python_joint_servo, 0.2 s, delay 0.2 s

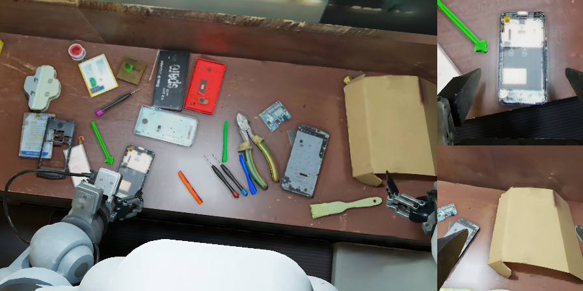R joints -123 69 71 135 28 -28 -29, 297 -338 200, 78 20 -59, 25 -97 1, 101. L joints 115 -49 -24 -137 -43 40 -27, 229 211 57, 50 -12 -86, -22 -98 0, 82. Camera 96 -2 1265, 19 2 -98, 10 -100 0
right.servo_j([-2.140, 1.203, 1.231, 2.361, 0.484, -0.492, -0.500])
right.gripper.move(0.101)
left.servo_j([2.012, -0.847, -0.425, -2.384, -0.746, 0.703, -0.477])
left.gripper.move(0.082)

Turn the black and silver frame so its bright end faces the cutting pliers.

left.servo_j([1.978, -0.798, -0.377, -2.377, -0.802, 0.689, -0.534])
left.gripper.move(0.080)
